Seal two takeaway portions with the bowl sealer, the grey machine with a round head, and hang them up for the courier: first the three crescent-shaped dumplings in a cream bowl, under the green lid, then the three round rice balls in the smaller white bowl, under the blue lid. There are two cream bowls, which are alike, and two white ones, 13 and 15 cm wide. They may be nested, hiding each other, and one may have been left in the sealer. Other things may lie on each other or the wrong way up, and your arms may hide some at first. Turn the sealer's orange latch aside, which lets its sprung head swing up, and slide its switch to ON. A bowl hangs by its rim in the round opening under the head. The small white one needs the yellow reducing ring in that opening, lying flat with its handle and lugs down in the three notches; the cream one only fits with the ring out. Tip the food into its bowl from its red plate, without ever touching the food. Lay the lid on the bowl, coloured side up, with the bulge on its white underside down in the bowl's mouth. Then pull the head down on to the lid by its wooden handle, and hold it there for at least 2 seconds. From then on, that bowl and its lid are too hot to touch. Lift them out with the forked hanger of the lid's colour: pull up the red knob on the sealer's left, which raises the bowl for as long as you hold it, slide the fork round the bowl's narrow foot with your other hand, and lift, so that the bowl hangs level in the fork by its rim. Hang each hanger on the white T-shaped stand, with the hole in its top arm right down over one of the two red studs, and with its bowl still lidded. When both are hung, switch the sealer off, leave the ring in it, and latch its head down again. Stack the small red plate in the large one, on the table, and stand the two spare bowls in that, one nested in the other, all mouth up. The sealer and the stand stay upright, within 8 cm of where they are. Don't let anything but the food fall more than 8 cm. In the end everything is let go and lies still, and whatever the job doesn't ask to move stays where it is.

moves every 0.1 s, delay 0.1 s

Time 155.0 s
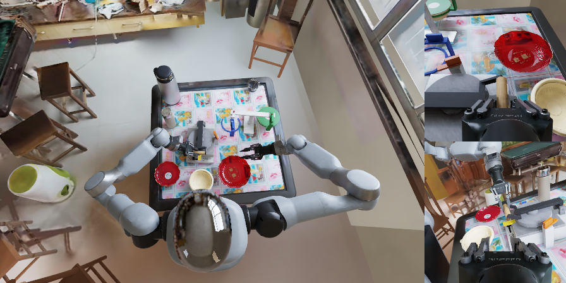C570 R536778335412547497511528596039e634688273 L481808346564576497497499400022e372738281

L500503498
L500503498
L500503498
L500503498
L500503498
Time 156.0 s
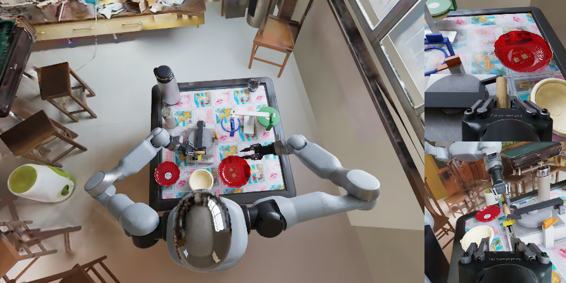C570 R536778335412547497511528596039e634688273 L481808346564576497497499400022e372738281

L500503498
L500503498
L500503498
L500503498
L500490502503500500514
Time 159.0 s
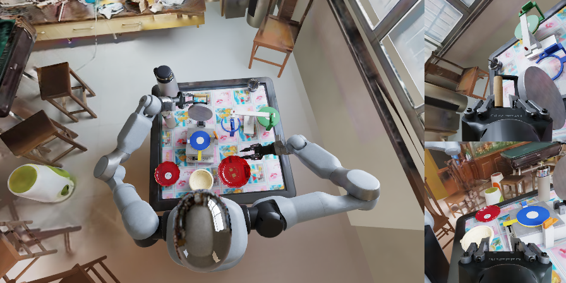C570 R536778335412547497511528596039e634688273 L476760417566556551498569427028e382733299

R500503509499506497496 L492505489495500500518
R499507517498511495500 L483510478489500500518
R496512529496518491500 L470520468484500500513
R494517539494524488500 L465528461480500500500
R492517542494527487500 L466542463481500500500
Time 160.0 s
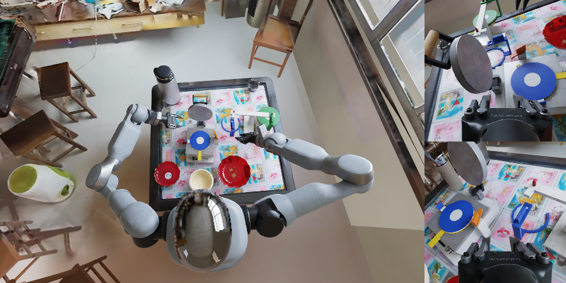C570 R536794372453577542583522552036e626681290 L455791389567572519497528404044e375735289

R489521541493525486500 L473554471485499500500
R490519543495524486500e446505563 L472555471485499500500
R492515534497519489500e455509547 L477547476487499500500
R491511525497513493500 L482537481490499500500
R497507515498508495500 L489521490494500500500
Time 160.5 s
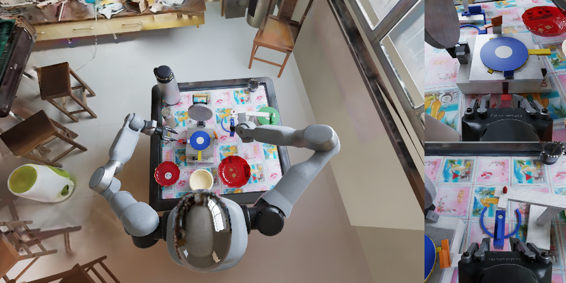C570 R534803390491589546599504511036e604680318 L443816375567574501497504400044e376740287

R497502511500504497500 L493512494496500500500e499494505
R499501504 L498504499e498492504
R499501501 L496502502
L497500502
L498500502
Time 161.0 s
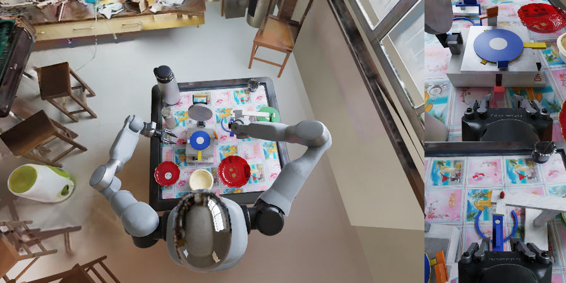C570 R533804394497589545600501505036e598681323 L442821372567574497497499400044e377739288

L498499502
L498499502
L499499501
hold
L499499501
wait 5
R499509505 L506508501
R498519510 L513516501
R499522511500499500500 L518520499
R500520511 L516520498
R501515508 L510514499
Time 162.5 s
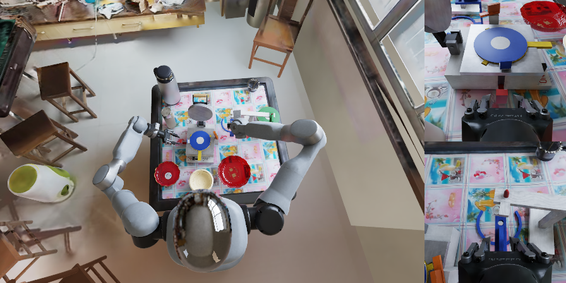C570 R532811397496589545600501506036e595685326 L446825373567574498497500400044e379741289

R502511506 L506510498e501498503
R502505504 L502506498e499496502
R502502502 L499503499
L498501501
hold
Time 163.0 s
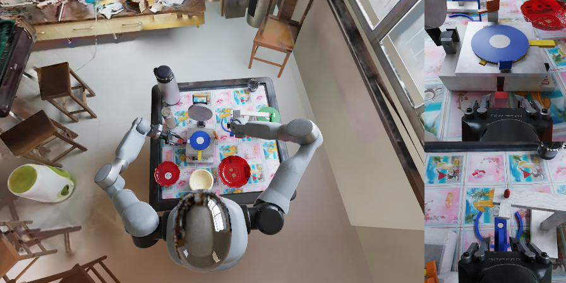C570 R532814399497589545600501506036e593687327 L449829372567574497497499400044e380741290

hold
R500500500500500500464 L500500500501500500460
R500500500500500500464 L500500500501500500460
R500500500500500500475 L500501499500500500466
R500500500500500500492 L500501499500500500477
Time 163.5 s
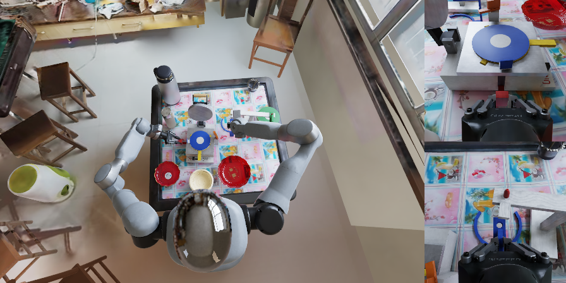C570 R532815399497589545600501506009e594687327 L448829373567574498497500400024e380741290

R500500500500500500492 L500501499500500500477
R500500500500500500492 L500501499500500500477
R499492491
R499483482
R500475463 L501496499
R503472448 L501491499
R503471437 L501487500
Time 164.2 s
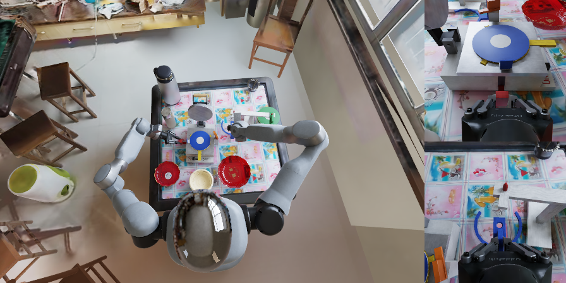C570 R533808389498589545600500505009e598683323 L448828373567574499498500400024e379741290

R503470437 L501485500
R503470437e532491468 L500484500e494488503
R503470436e531495467 L501484500e494487503
R489473438499494501492 L500485500
R475476441500487501492 L500486500
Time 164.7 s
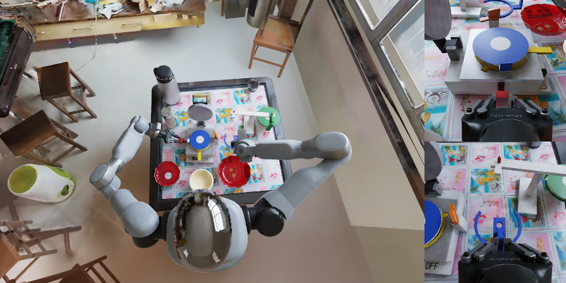C570 R535794359497589545600500507009e611677310 L448822373567574498498500400024e377737290

R459486449500479501492 L501488500
R448493456499475501492 L501490500
R440499468500480500492 L500493500
R437502475500486500492 L500495500
R444505482500492500492 L500496500e498492504
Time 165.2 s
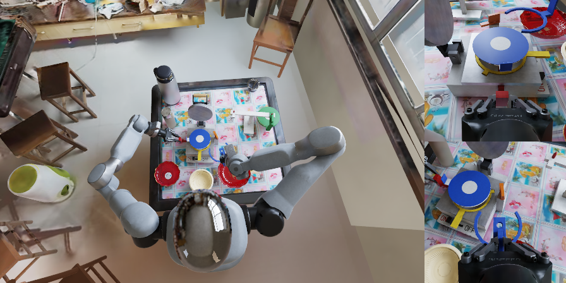C570 R512789337483589541593501537009e603674316 L448819373567574498498500400024e375736290

R455504490e453516534 L500497500e498491504
R472503495e471513520 L500498500
R483501497
R494500500 L500498500
R497500500 L500498500
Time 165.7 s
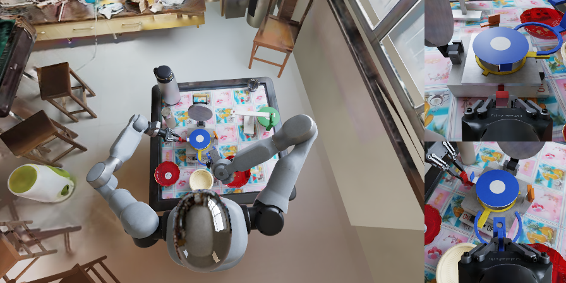C570 R496791333481589541591501542009e585678330 L448818373567574498498500400024e375734290

L500498500
hold
hold
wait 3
R496503510
R492506519500501500492
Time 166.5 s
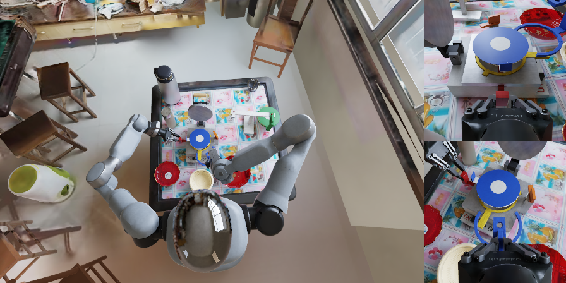C570 R495791333481589541591501542009e584678330 L448818373567574498497500400024e375733290

R489505525
R488504526
R488502528
R488501528
R488500528
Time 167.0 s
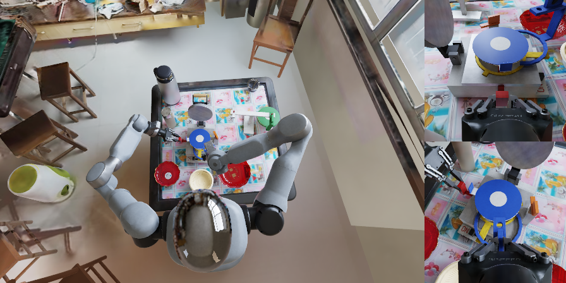C570 R490793345481589541591501541009e581680332 L448818373567574498497500400024e375733290

R488500528
R490500525
R491499521e497509503
R494499515e499509503
R495500511
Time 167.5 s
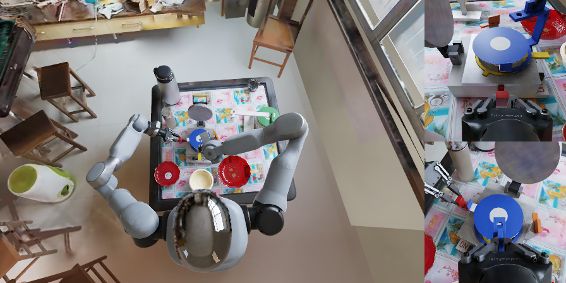C570 R485793356481589541591500541009e579681333 L448818373567574498497500400024e375733290

R498500507
R499500502
hold
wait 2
R500493499
R500486499
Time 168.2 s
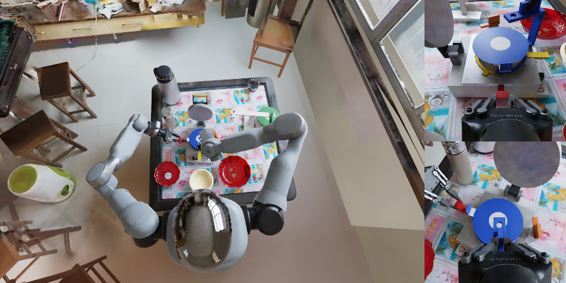C570 R484793359481589541591501541009e579681333 L448818373567574498497500400024e375733290

R500481502
R500481502
R501478502
R501475501e510498495
R504469502501501500492e515498493 Le499494504
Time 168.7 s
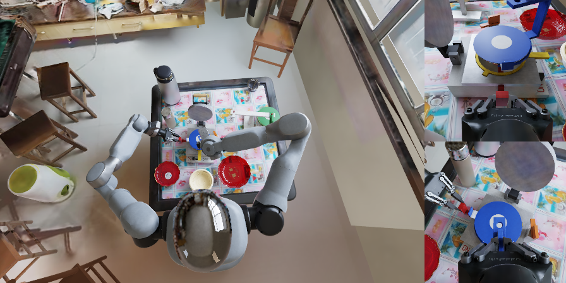C570 R484784358481590540591500541009e581677331 L448818373567574498497500400024e375733290

R506468499500502501492 Le499493504
R521469495501505501492
R534471493501508500492
R543477491500509500492e540501476 L501506500
R544480493501509501492e542505473 L501511500
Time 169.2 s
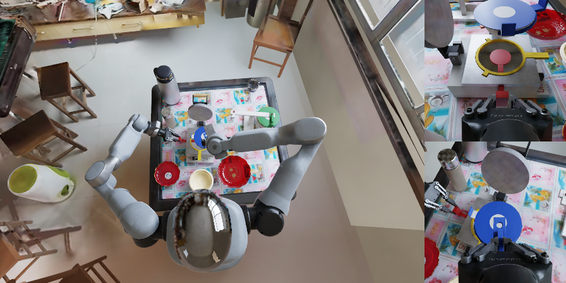C570 R494771356485590542594500533009e592674324 L448818373567574498497500400024e374732291

R546490494500511501492 L500514500
R547497496500512500492 L500515500
R545504501500511500492 L500515500
R542508504500510500492 L500516500
R541515511500511500492 L500516500
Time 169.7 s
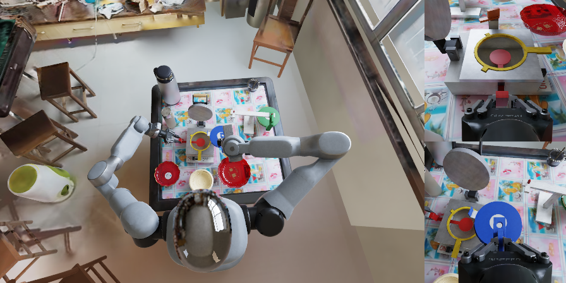C570 R516768355492589544599501516009e610677312 L448823373567574498497500400024e376734292

R542520516500511500492 L500515500
R538526522500510500492 L500512500
R534529526500509500492 L500510500
R528531528499509500492 L500507500
R526530530499509500492 L500505500
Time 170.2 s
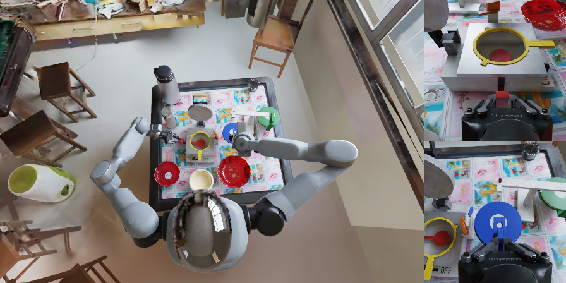C570 R534779365499589545600501500009e617683306 L448828373567574498497500400024e377735292

R507522535500506500492 L500503500
R490516536500503499492 L500503500
R481509538 L500502500e500496503
R484505540 Le500496504
R493503541
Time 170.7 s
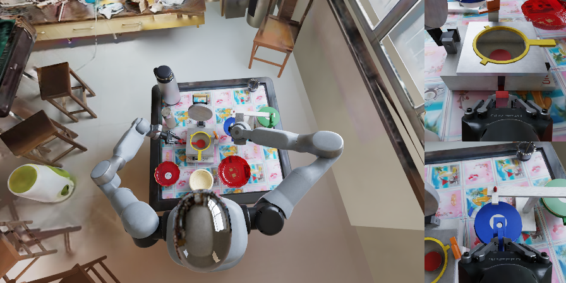C570 R533788382503589545600500493009e610686315 L448829373567574498497500400024e378735293

R500502541
R505502538e492510508
R505501536e493511508
R504502532
R504501530
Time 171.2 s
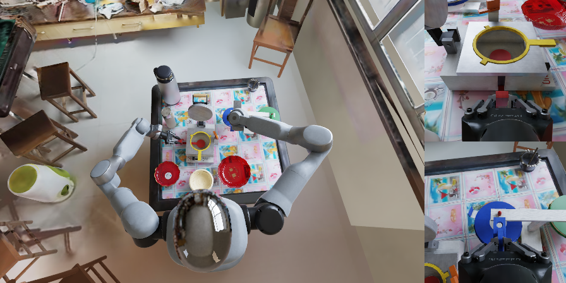C570 R532789400503589545600500493009e603689321 L448829373567574498497500400024e377735293

R503500522
R502499515
R501500507
R501500503e501505500
R500499501
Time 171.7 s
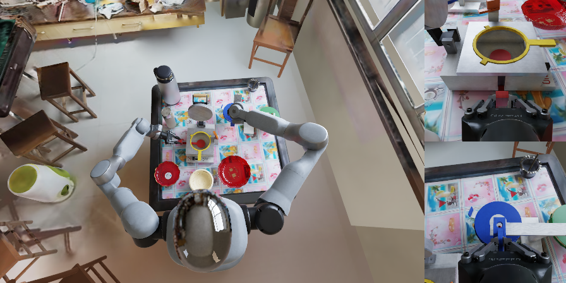C570 R533790408503589545600500493009e600690323 L448829373567574498497500400024e377735293

R501499500
R502499501
R503500501
R502500500
R502499500
R502499501
R502499501
R502499501
R502499501
R502499501
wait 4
R500504500
R501509499500501500492
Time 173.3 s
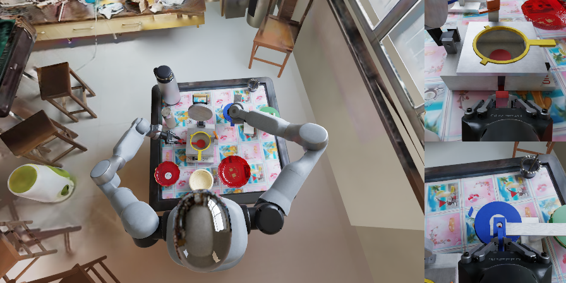C570 R533790408503589545600500493009e601691323 L448829373567574498497500400024e377735293

R500513499
R499514499
R498512499
R499511499
R500507499
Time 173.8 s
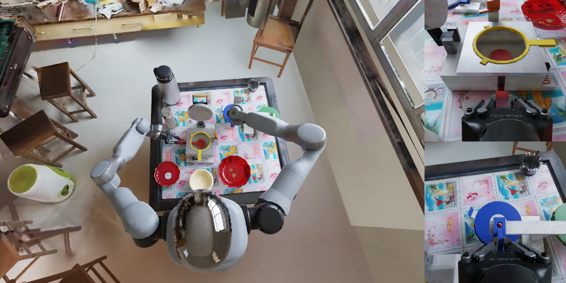C570 R533794408503589545600501492009e600693324 L448829373567574498497500400024e377735293

R499503499
hold
hold
hold
hold
hold
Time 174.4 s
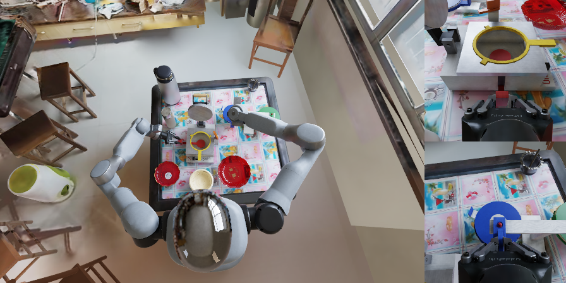C570 R533796408503589545600501492009e600694324 L448829373567574498497500400024e377735293

hold
R500500500500500500525 L500500500500500500522
R500500500500500500525 L500500500500500500522
R500500499500500500521 L500500500500500500520
R500500499500500500507 L500499500500500500507
R500491495 L493491501
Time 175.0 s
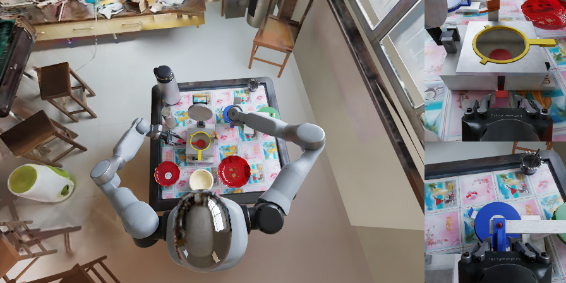C570 R533796408503589545600500492032e600693324 L448829372567574498497500400044e377734293

R499482490 L486484501
R498476489 L482479502
R498477490 L485479502
R499484493 L491485501
R499490495 L495490502
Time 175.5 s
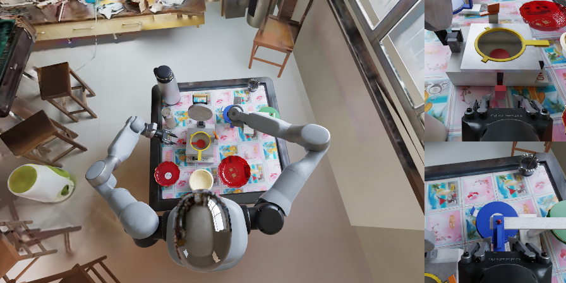C570 R533788404504589545600500492032e602690322 L442823372567575498497500400044e374731291

R500496497 L499494501
R500498499 L500496501
L500497500
L500497500
L500497500
L500497501
L500497501
L500497501
L500497501
L500497501
hold
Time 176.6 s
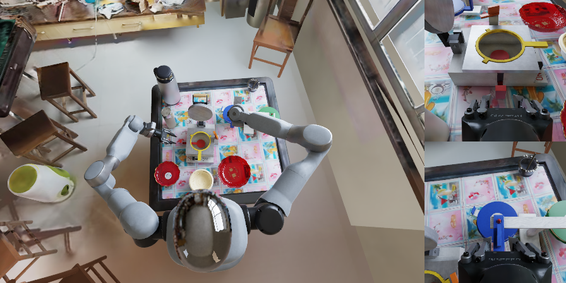C570 R533786403503589545600500492032e603689321 L441821373567574498497500400044e374731291

hold
hold
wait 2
L502500485500500500460
L503500471500500500460
L511507453500492495466
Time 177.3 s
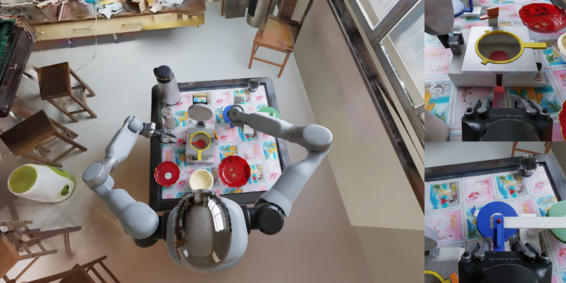C570 R532786403503589545600500492032e603689321 L441820370567575499498500400025e371730287

L522511444502484489485
L527518438502477485500
L533516444503474482500
L529513454502479485500e490500454
L522510464501484489500e496503469
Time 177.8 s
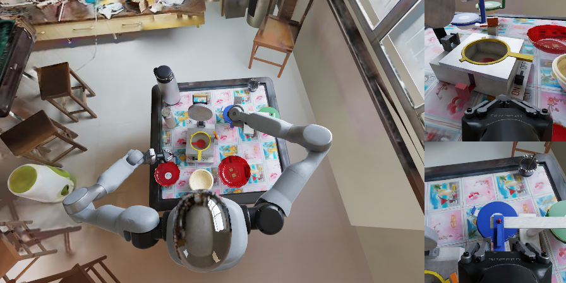C570 R532786403503589545600500492032e603689321 L450826348576558530535502406000e359727260

L514502483502490492500
L508503487500495496500
L502502496
L502501497
hold
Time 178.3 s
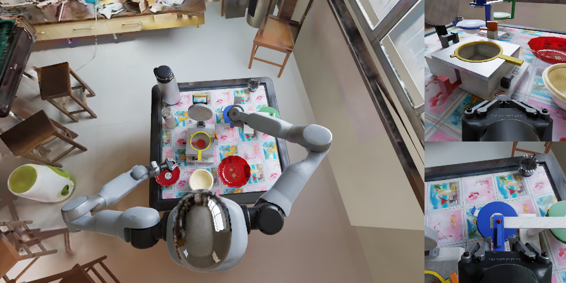C570 R532786403503589545600500492032e603689321 L455828341576551541547499412000e358728253

hold
L509506503
L518511507
L524513509
L522513510
L519509507
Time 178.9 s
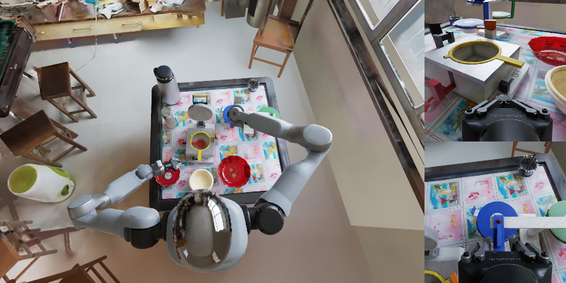C570 R532786403503589545600500492032e603689321 L462831343576550541547499412000e360733255

L517505503
L515502501
L518500499
L519500498
L520499498e506512500
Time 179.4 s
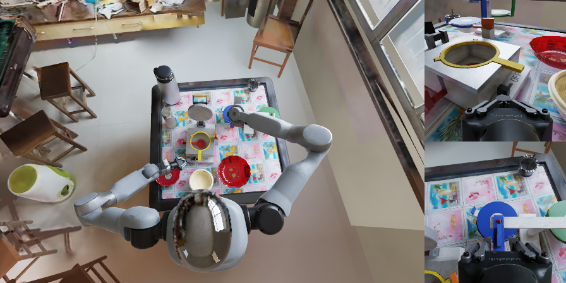C570 R532786403503589545600500492032e603689321 L469833345576551541548499412000e363738258

L519499498e506512499
L519499498
L515499498
L512499498
L507500498
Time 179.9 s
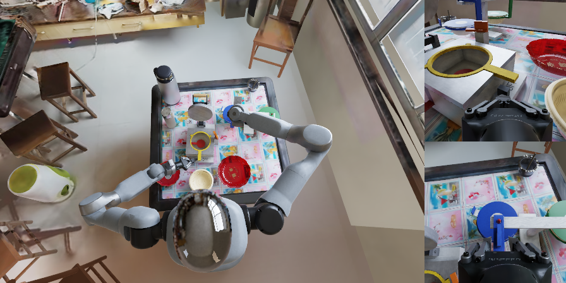C570 R532786403503589545600500492032e603689321 L477833345576551541548500412000e365742258

L505500498
L495499497
L487498497
L477493492
L472488490
